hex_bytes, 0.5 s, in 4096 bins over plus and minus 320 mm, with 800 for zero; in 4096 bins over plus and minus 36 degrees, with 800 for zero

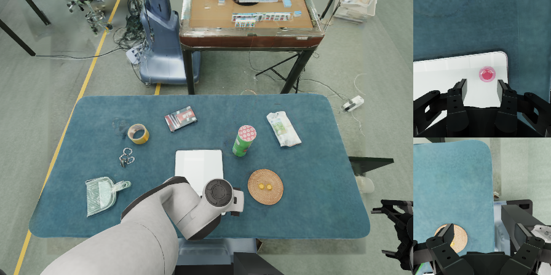R 443 544 -30, 0 100 0, -6 0 -100, 85. L 21 801 60, 0 100 0, -11 0 -99, 44. Camera 860, -2 91 40, 100 2 0

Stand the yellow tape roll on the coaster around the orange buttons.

80080080080080080000051963D7097FA7FF78E7A7
